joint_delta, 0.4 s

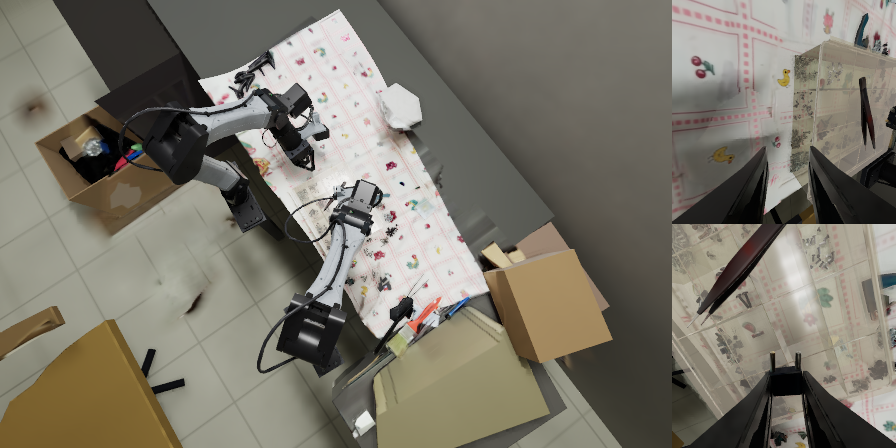R joints 40 94 63 -51 -6 -30, 230 -19 69, 4 16 -99, 94 -35 -2, 28. L joints 15 78 40 -48 33 9, 226 197 60, 19 -51 -84, 2 -85 52, 37. Camera 119 -153 1016, 9 16 -98, 87 -50 0

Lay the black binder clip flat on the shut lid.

R500500504500500500540 L500500500500500500495
